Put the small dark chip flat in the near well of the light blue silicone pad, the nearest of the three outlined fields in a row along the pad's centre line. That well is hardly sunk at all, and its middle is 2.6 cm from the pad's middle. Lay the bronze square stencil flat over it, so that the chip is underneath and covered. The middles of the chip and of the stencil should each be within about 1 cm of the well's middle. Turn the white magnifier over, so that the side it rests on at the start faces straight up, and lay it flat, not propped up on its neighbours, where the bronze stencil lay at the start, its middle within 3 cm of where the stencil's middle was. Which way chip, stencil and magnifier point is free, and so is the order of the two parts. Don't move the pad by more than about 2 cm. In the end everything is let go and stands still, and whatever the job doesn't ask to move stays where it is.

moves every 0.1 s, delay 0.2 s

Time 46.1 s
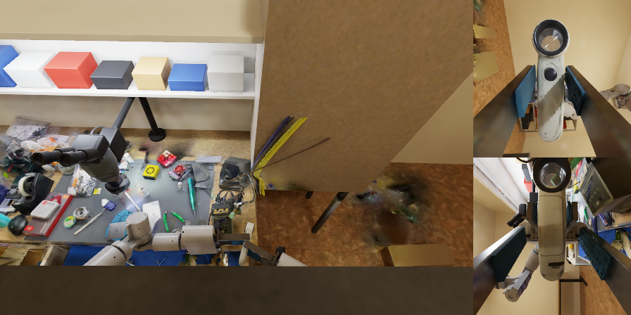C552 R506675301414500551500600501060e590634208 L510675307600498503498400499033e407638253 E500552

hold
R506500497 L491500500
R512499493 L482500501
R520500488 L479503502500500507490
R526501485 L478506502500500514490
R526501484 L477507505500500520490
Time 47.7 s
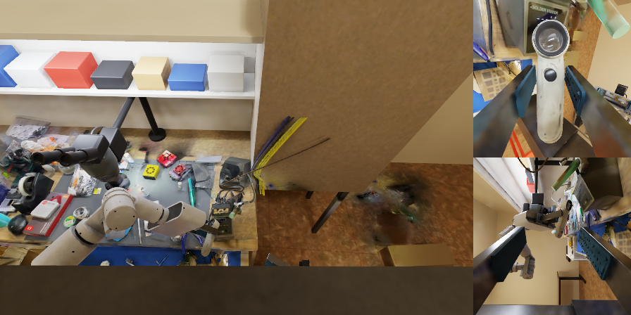C552 R522675291414500551500600501060e600631200 L477686318558581505581442506033e391636260 E500552

L468511525503484520490
L469509526504483519490
L468509526504483519490
L470509525503484519490
L470510525502483520490
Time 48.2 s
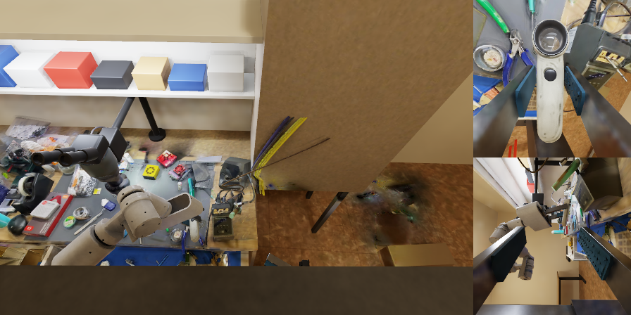C552 R522675291414500551500600501060e600631200 L461692328524595521591471529033e400636263 E500552

L472509526502483519490
L474509527503484519490
L473511536501489510490
L470514544499494501490
L474513540499495499490e488482532
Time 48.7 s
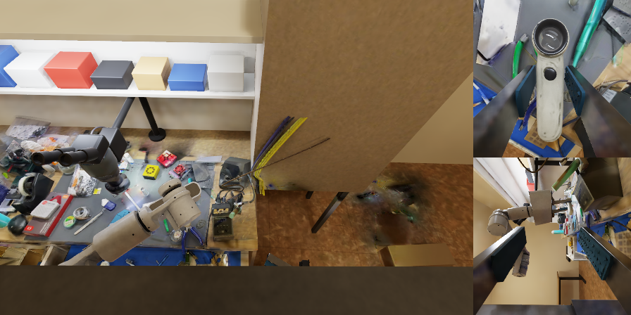C552 R522675291414500551500600501060e600631200 L444699345482595525582501557033e412630275 E500552

L481511534500496500490e492481530
L487511524500497500490
L492512515
L495511509
L497511504
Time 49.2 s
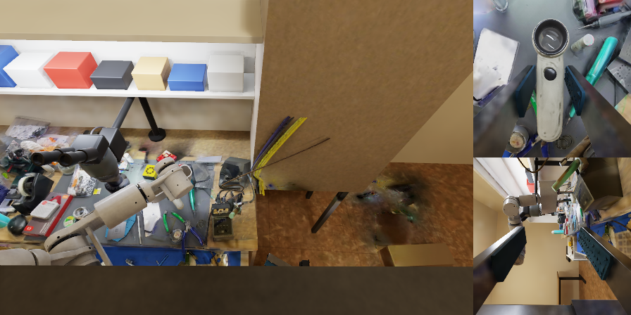C552 R522675291414500551500600501060e600631200 L434705361481595523579501562033e410623287 E500552

L499506502
Le498497504
Le497498504
hold
hold
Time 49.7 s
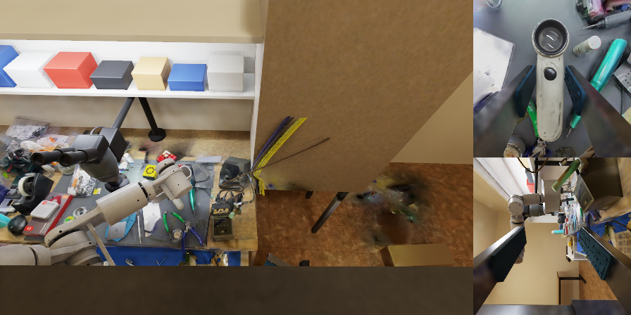C552 R522675291414500551500600501060e600631200 L434709362481596523578501562033e410622289 E500552

hold
L500507499
L501513498500499500490
L501516498
L502516499
L501512499
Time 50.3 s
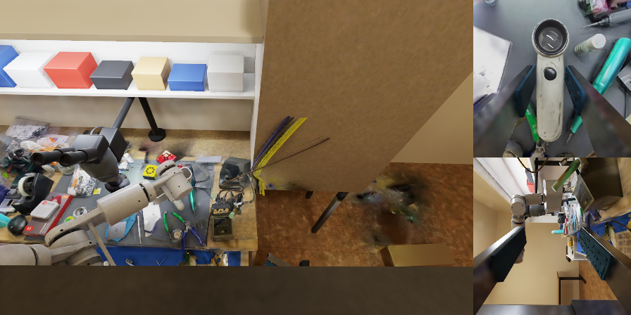C552 R522675291414500551500600501060e600631200 L434713362481596523578500563033e410621289 E500552

L501507500
L501505500e498495506
L500504500e497495507
hold
hold
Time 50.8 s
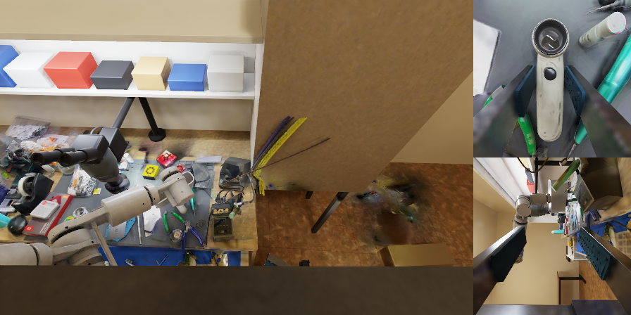C552 R522675291414500551500600501060e600631200 L434718361481595523578500563033e411621290 E500552

hold
hold
L500500500500499500519
L500500500500499500519
L500500500500500500516
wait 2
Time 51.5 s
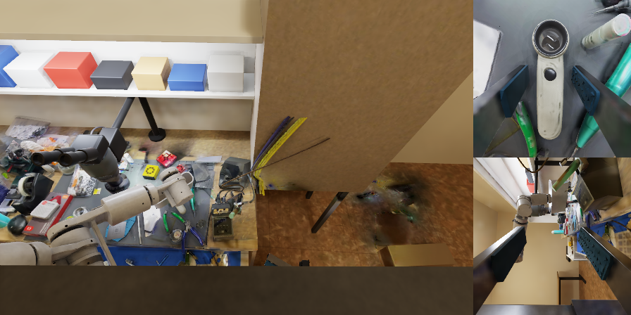C552 R522675291414500551500600501060e600631200 L434718361481595523577500563051e411620290 E500552

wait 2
L501490498
L502481497
L509472489501500501500
L515464481502500503500
L518472474504501504500
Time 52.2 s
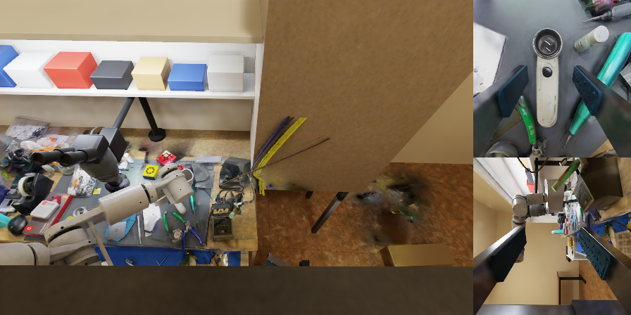C552 R522675291414500551500600501060e600631200 L436711361481595524577500564051e410621289 E500552

L523480471506501504500
L517488477504500504500
L511492485502500503500
L506496493e508505490
L502500498e505503493
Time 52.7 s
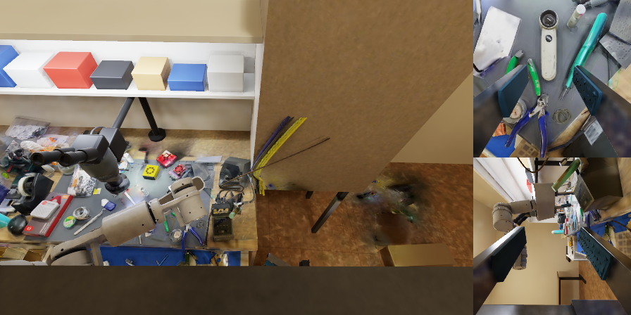C552 R522675291414500551500600501060e600631200 L445700349475592530578501563051e413627281 E500552

hold
hold
hold
hold
hold
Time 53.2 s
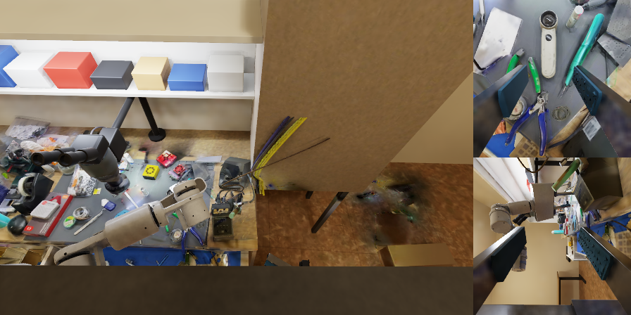C552 R522675291414500551500600501060e600631200 L446699348474591531578500563051e415628280 E500552

hold
hold
hold
hold
hold
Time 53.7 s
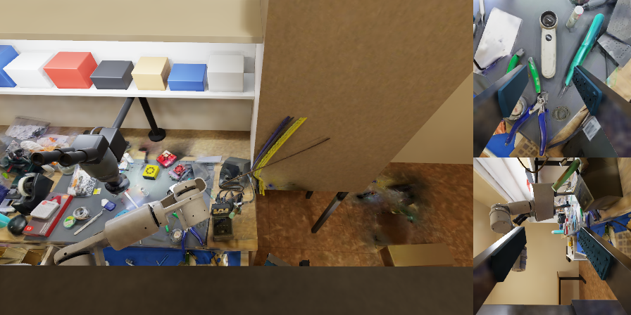C552 R522675291414500551500600501060e600631200 L446699348474591531578500563051e415628280 E500552

hold
hold
hold
hold
hold
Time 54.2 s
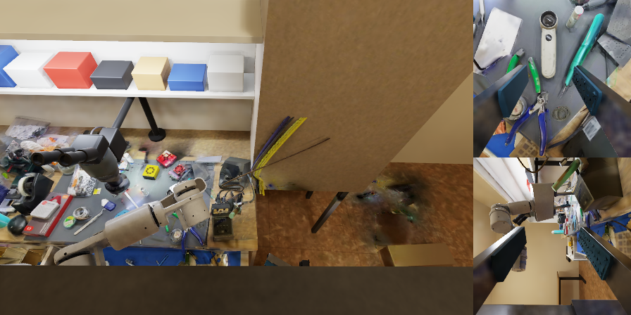C552 R522675291414500551500600501060e600631200 L446699348474591531578500563051e415628280 E500552

done
